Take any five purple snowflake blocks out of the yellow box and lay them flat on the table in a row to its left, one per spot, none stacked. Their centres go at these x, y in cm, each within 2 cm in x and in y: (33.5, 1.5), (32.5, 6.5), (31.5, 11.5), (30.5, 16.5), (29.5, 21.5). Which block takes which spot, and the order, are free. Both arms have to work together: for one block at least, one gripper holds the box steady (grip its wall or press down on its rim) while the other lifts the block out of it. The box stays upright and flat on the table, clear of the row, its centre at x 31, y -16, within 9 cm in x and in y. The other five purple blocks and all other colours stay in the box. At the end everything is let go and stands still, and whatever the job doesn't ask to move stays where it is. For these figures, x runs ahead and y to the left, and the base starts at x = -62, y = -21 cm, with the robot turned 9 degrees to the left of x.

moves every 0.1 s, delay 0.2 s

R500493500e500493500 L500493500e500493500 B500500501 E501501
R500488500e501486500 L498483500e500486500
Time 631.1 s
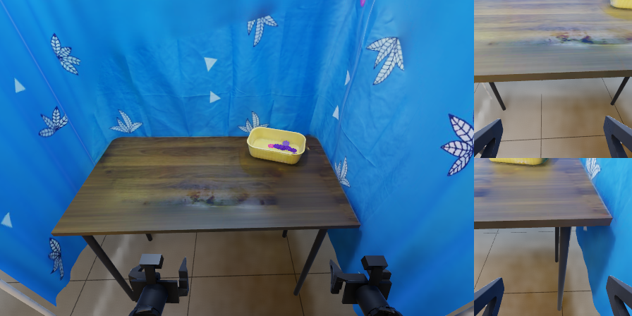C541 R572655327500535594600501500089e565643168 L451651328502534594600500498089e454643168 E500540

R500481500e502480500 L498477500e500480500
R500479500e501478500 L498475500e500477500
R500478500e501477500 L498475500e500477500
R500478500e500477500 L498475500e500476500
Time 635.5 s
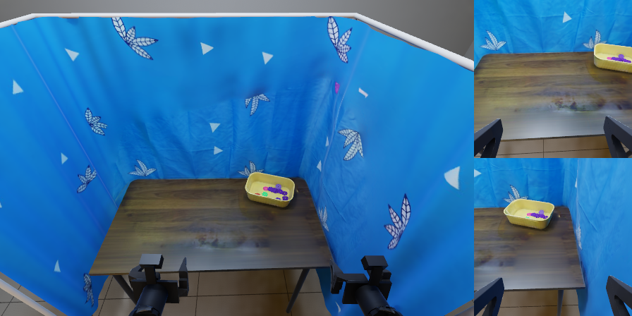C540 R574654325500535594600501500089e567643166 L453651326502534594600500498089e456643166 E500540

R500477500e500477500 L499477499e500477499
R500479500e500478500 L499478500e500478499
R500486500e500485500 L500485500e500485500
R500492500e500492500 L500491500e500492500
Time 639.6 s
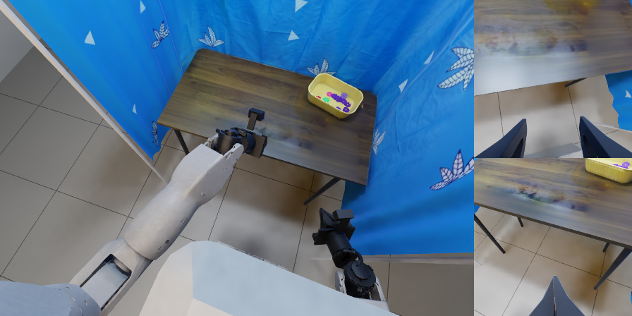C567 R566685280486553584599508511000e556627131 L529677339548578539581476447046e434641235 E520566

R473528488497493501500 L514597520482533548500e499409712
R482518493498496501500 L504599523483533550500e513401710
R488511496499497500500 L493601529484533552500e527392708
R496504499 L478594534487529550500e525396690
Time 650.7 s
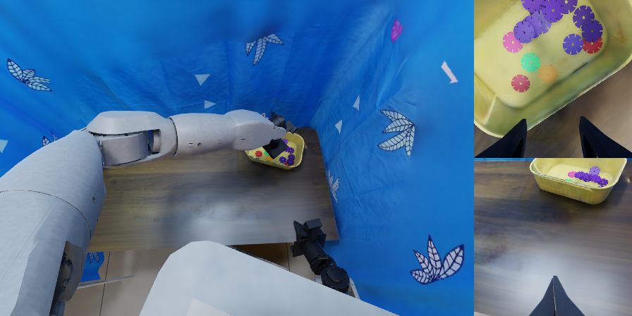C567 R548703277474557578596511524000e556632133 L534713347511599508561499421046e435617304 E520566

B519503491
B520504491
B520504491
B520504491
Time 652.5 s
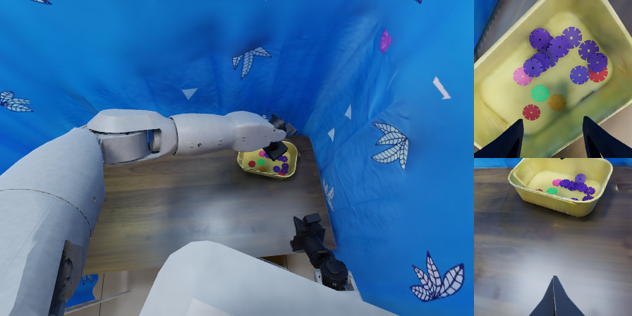C567 R549705286475559577597511523000e556634141 L536713342513599506556497417052e436612307 E520566

R503501546 L496495528507510493500
R501503530 L498499513504507494500
R501509539500500499500 L497507509505515493500
R500501533 L498505505503510495500
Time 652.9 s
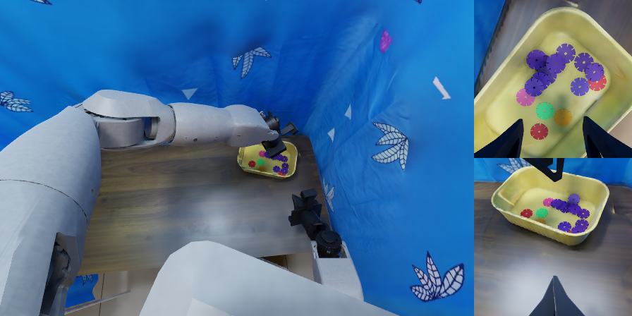C567 R551707302476558578597509523000e556641157 L538712350526596510542498409052e435606312 E520566

R500502545 L495508510506516493500e493499497
R501499534501500499500 L500500512504510493500e493505493
R501511540 L497508509505513492500
R502515549 L496516504505518489500
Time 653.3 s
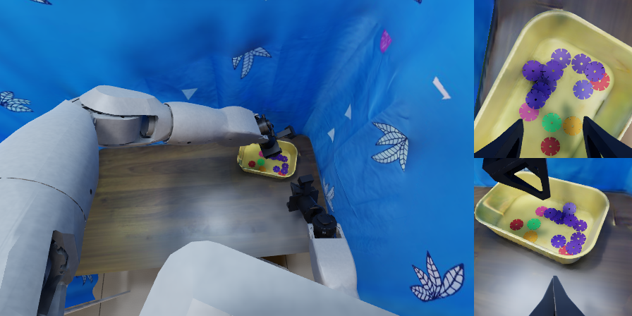C567 R551710316476558578597508524000e556645170 L539714353537592509523501403052e434605312 E520566

R500522539 L495520502505517492500e500511490
R500515528 L495517506503509496500e503516486
R500509512 L500520502501502497500
R499514499 L501529492
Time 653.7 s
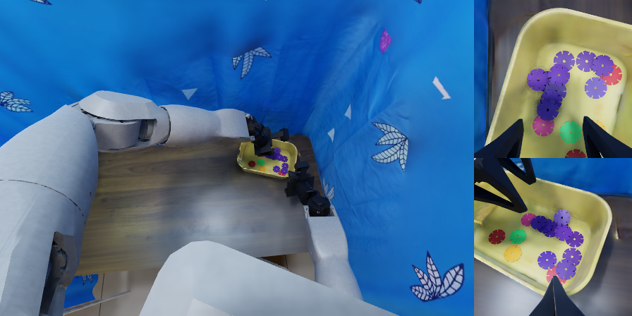C567 R552715330477556579597507524000e556647184 L536719357549587507505506400052e434608310 E520566

R500511495 L503525493
R500507497 L502520494e512515487
R500506498 L502512497e508512488
R500507498 L500511498
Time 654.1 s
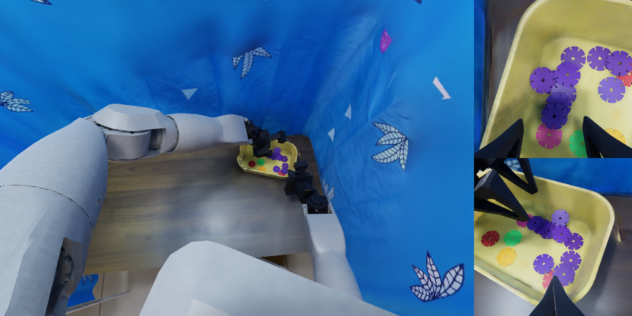C567 R552721329476557578597507524000e556647187 L537729355550587505503504400052e437613306 E520566

R500507498 L499508495
R499506498 L501501498
R500506498 L501499499
R500506497
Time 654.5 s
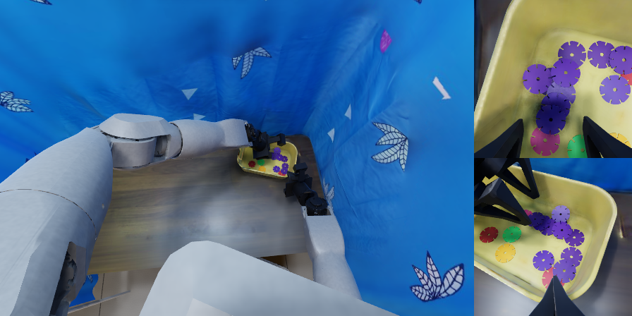C567 R552722329476556579597507524000e556647187 L537731355550587506504504400052e439616304 E520566

R500505496
R500504497 L501498500
R500504497
R500503497
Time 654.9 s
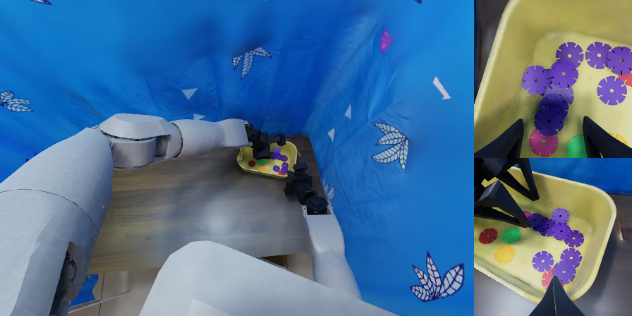C567 R552722330476556579597507524000e556647188 L537731355550586506504504400052e440616304 E520566

R500503497
R500503497
R500502497
R500502497
R500502497
R500502497
R500502498
R500502497
R500502497
R500502497 L498501501
R500502498 L496503503500501500500
R500502497 L497507503
R500502497 L498510501
R500502497 L501510500
R500502497 L502511496
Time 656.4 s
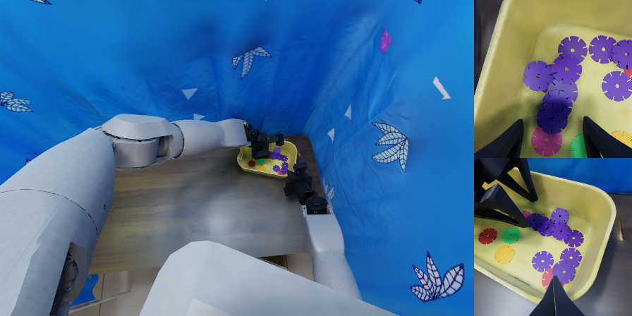C567 R552722330476556579597507524000e556647188 L536734357550586506503505400052e441617303 E520566

R500502497 L501510496
R500502497 L500508497
R500502497 L500507499
R500502497 L500506499e506505493
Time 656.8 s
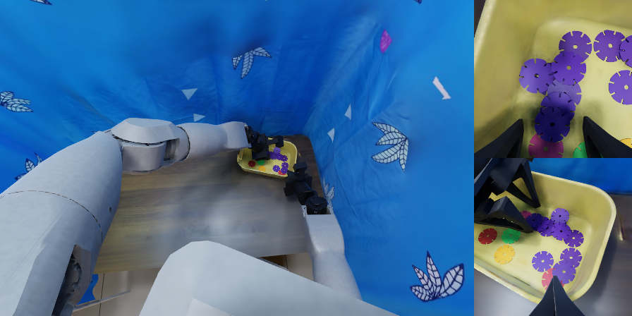C567 R552722330476556579597507524000e556647188 L536737356550586506503505400052e445619302 E520566

R500502497 L500504498500500500473
R500502497 L500503495499500500473
R500502497 L500501496499500500485
R500502497
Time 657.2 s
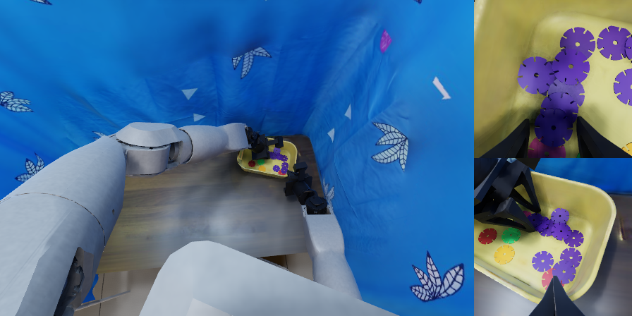C567 R552722330476556579597507524000e556647188 L537739357551586505503505400030e446620301 E520566

R500502498 L499500498
R500502498 L499500498
R500501498 L499496498500500501506
R500501498 L499492498
R500502498 L498482500
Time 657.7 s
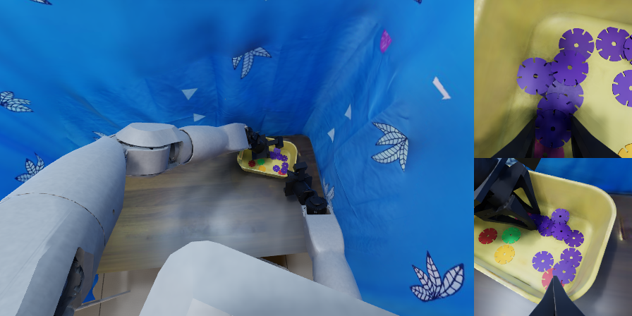C567 R552722330476556579597507524000e556647188 L537739357551586506503505400030e445620301 E520566

R500502497 L499471502
R500501498 L497460505
R500501498 L497452510
R500501498 L499455510
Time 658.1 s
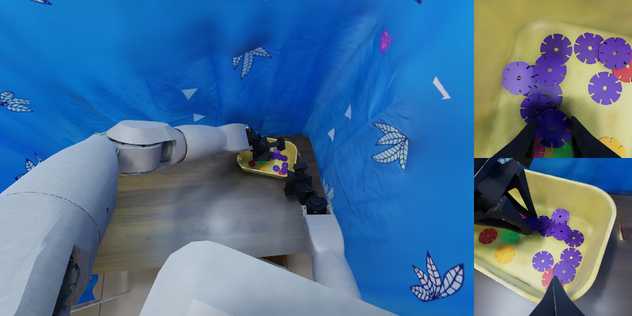C567 R552722330476556579597507524000e556647188 L536733352548587503501503400030e440617302 E520566

R500501498 L500462510
R500501498 L500478506e488494500
R500501498 L501489504e495499498
R500502498 L500497500
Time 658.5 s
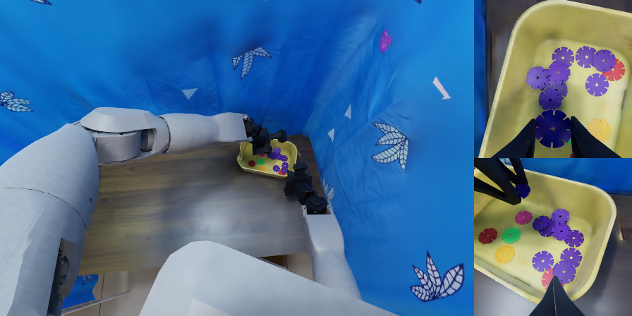C567 R552722330476556579597507524000e556647188 L536719355549587505502504400030e432613305 E520566

R500501498 L498500497
R500501498 L499499499
R500502498 L500497501
R500502498 L501496502
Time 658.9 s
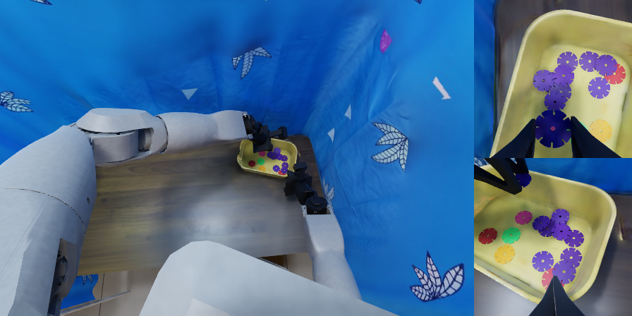C567 R552722330476556579597507524000e556647188 L536719356550587505503504400030e431613305 E520566

R500502498 L501496502
R500502498 L500497501
R500501498
R500501498
R500502498 L501498500
R500502498
R500502498 L493499498
R500502498 L486499497
R500501498 L466499493499498501500
R500501498 L447500490499496503500
R500502498 L431502486499492506500
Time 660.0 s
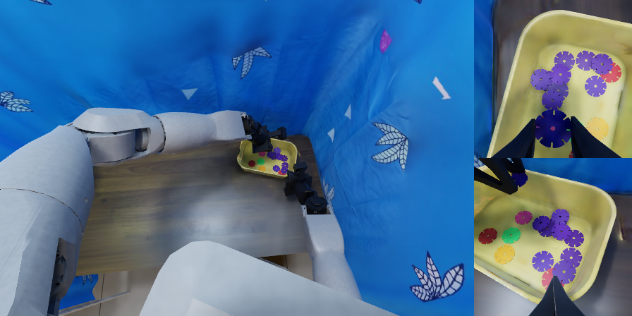C567 R552722330476556579597507524000e556647188 L533718354550586505502504400030e425611304 E520566

R500501498 L424503486498490508500
R500501498 L425504483497490507500
R500501498 L428504484498490507500e454488475
R500501498 L443519488498492505500e472499477
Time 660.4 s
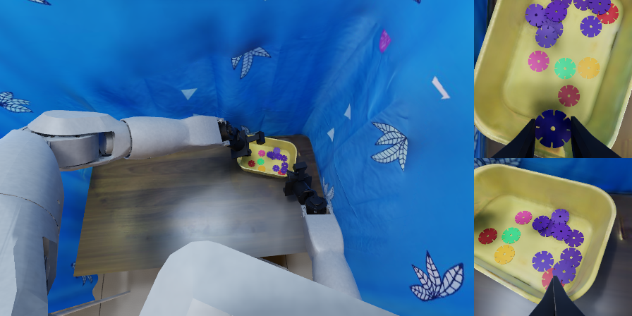C567 R552722330476556579597507524000e556647188 L507719349542590508512503401030e409608299 E520566

R500501498 L456536487498495503500
R500501498 L476545489499498502500
R500501498 L494543490
R500501498 L504529495
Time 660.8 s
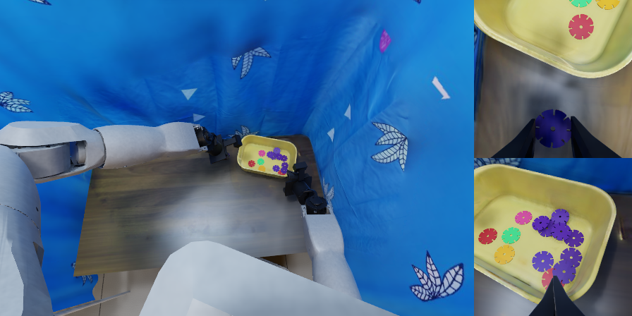C567 R552722330476556579597507524000e556647188 L487729347536593511521503402030e401608293 E520566

R500501498 L506518497
R500501498 L504508500
R500501498 L501505501
R500501498 L497503502500500501517
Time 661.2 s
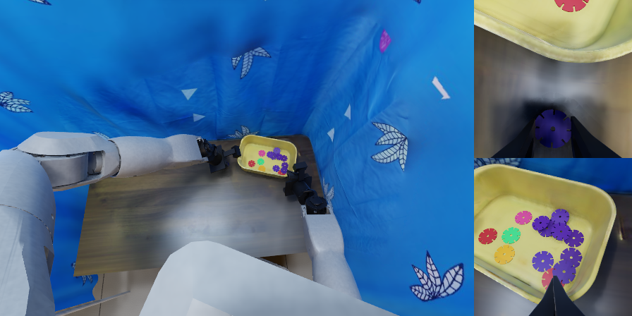C567 R552722330476556579597507524000e556647188 L490738344537592510520502402030e406613291 E520566

R500501498 L498501501500500501517
R499501498 L499499501500500500512
R499501498
R499501498
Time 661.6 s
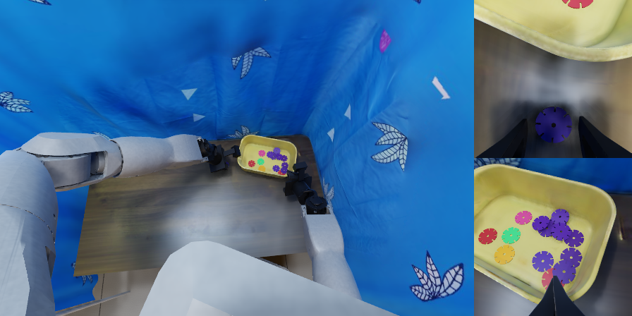C567 R552722330476556579597507524000e556647188 L489739345536593510521503402046e407614291 E520566

R500501498
R500501498
R500501498
R500501498
R500501498
R500501498
R500501498
R500501498
R499501498
R499501498
R500501498 L500491500500500500513
R500501498 L500484500500500500513
R500501498 L502465500500501500508
R500501498 L504450504500502501500
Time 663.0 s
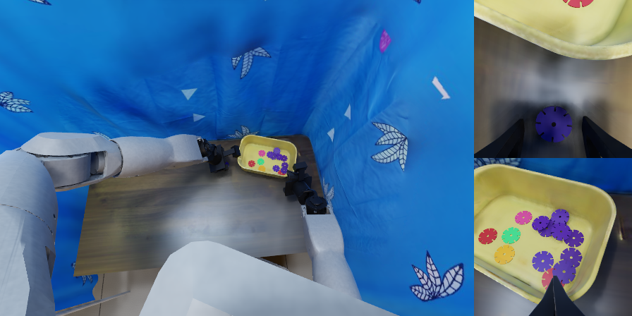C567 R552722330476556579597507524000e556647188 L489738344536593510520502402057e405612292 E520566

R500501498 L521449511501504501500
R500501498 L537456516501505500500
R500501498 L559473515500507500500
R499501498 L574486511500509500500e548516518
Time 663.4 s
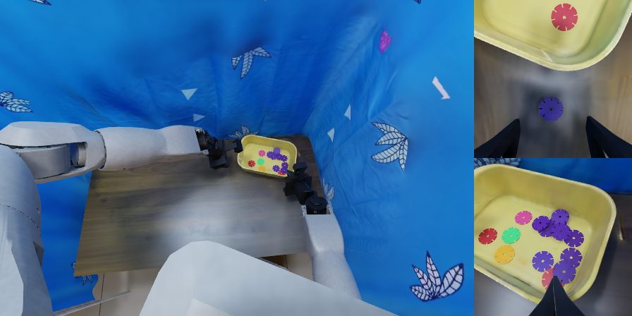C567 R552722330476556579597507524000e556647188 L492723347534594508517502401058e404608295 E520566

R499501498 L583491512500509500500e559520518
R499501498 L580495510500507500500
R499501498 L570501509500504501500
R499501498 L567503513
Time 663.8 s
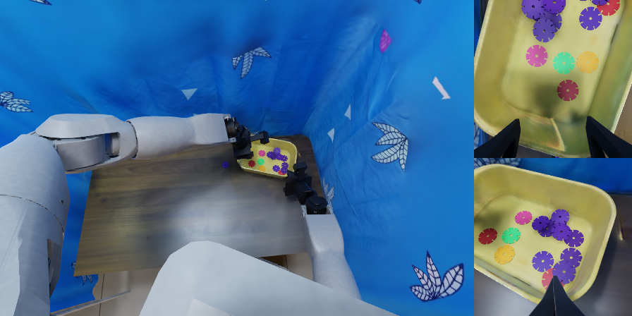C567 R552722330476556579597507524000e556647188 L520719350534594503505501400058e420612301 E520566

R500501498 L547509510
R500501498 L529516504
R499501498 L513522499
R499501498 L499529498
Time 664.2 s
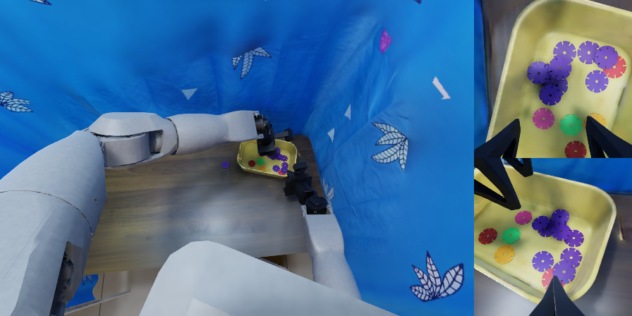C567 R552722330476556579597507524000e555647188 L541721355535593504504503400058e439616304 E520566

R500501498 L496526497
R500501498 L499520496
R499501498 L501512497
L505507497
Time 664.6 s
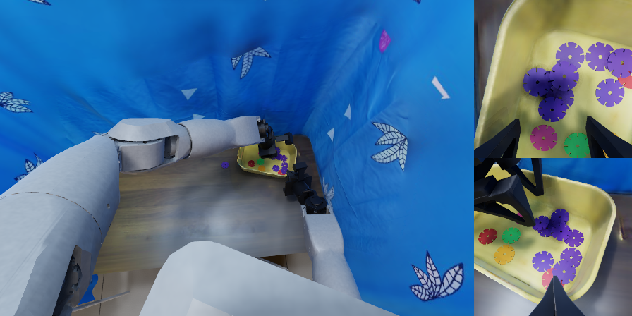C567 R552722330476556579597507524000e555647188 L538731355533594504505503400058e445619302 E520566

R499501498 L503503497
R499501498 L501501498
R500501498 L500500498
R500501498
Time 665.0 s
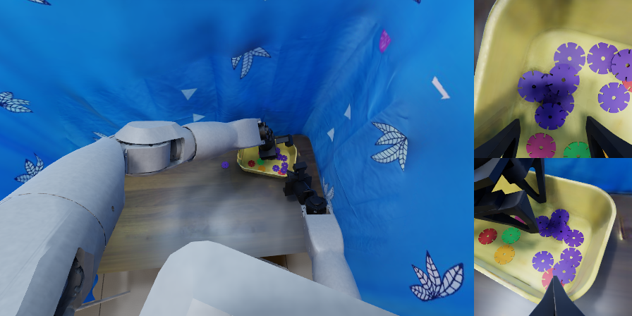C567 R552722330476556579597507524000e555647188 L539733355534594504505503400058e447620301 E520566

R499501498
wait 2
R500501498
hold
R500501498
R499501498
R499501498
hold
R499501498 L498501501500501499495
R499501498 L497503503500502499495
R500501498 L497508503
R500501498 L498511502
L502509500
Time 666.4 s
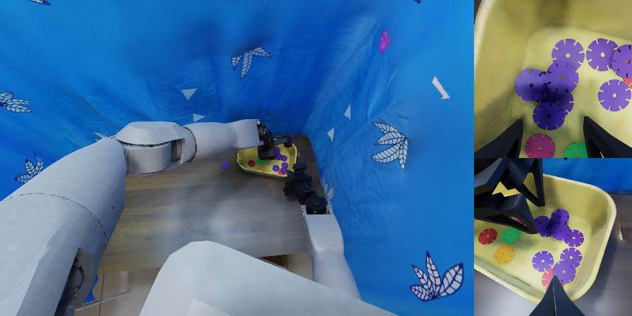C567 R552722330476556579597507524000e555647188 L538735355534594503503503400053e449620301 E520566

R499501498 L503507498
R499501498 L502506498
R499501498 L500505500
R500501498 L500502500500500500473
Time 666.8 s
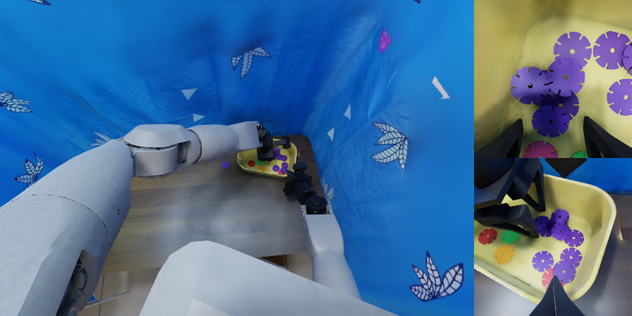C567 R552722330476556579597507524000e555647188 L538739355535594504503503400053e452621300 E520566

R499501498 L500501499500500500473
R499501498 L499501499500500500484
R499501498 L499501497
R499501498 L498501497
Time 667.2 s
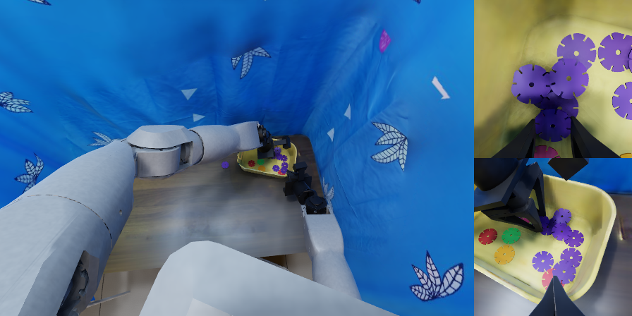C567 R552722330476556579597507524000e555647188 L539739356535593504503503400030e453622300 E520566

R499501498 L499501498
R499501498 L499497498499500501506
R500501498 L499493498
R500501498 L499482498
R499501498 L501471499
L498459506
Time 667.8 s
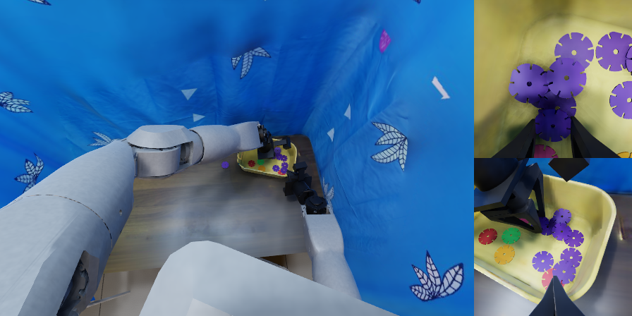C567 R552722330476556579597507524000e555647188 L539738354534594502502502400030e450621300 E520566

L496453509
R500501498 L499454512
R500501498 L502460512502499498500e480489506
R499501498 L501477509e489495501
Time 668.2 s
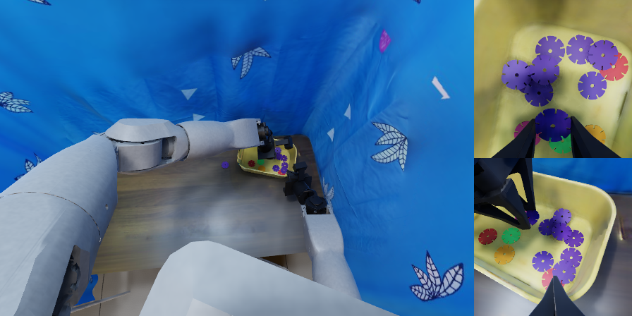C567 R552722330476556579597507524000e555647188 L537725352533594501501501400030e442618303 E520566

R499501498 L501489505
R499501498 L499498499
R500501498 L499498499
R499501498 L501496502
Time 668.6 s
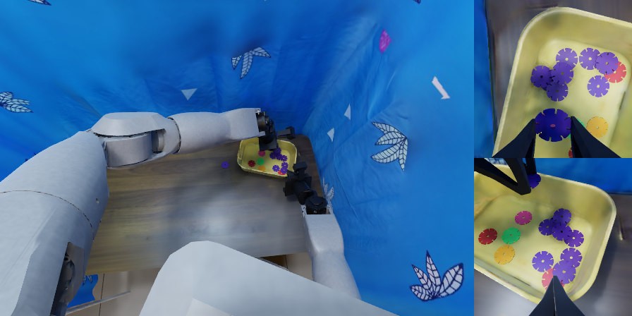C567 R552722330476556579597507524000e555647188 L538719355535594503503502400030e438616304 E520566

R499501498 L501495503
R499501498 L501496503
R500501498 L500497502
R500501498 L500498501
R499501498 L500498500
R499501498
L501498500
R500501498 L501498500
R500501498
hold
R499501498
R499501498
R499501498
R499501498 L493498499
R500501498 L486499498
R499501498 L468499495500500501500
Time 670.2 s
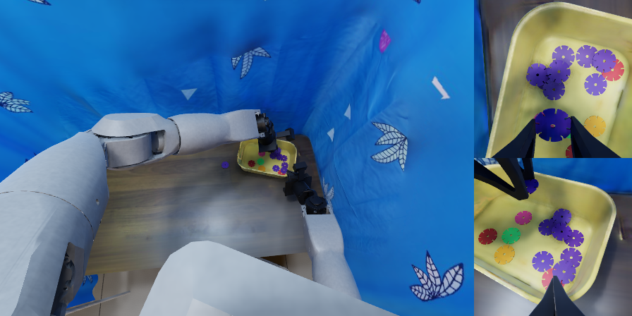C567 R552722330476556579597507524000e555647188 L538719354535594502502502400030e436615304 E520566

R500501498 L450502493500499503500
L433504491500499506500
L426504489499499508500
L426504489499499508500
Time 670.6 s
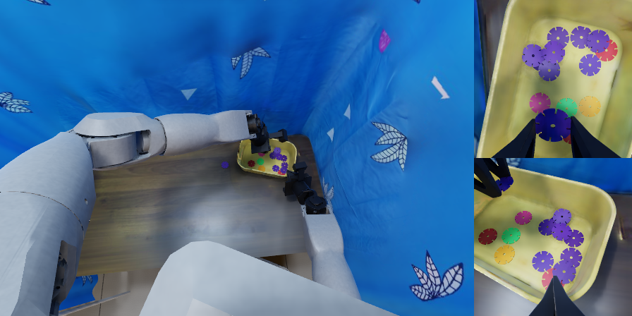C567 R554724331476556579597508524000e557649189 L526720353533594503502502400030e427614303 E520566

R500501498 L428504489499499508500
R500501498 L433507488499499508500
R499501498 L436510488499499507500
R500501498 L451511491499499505500e476494486
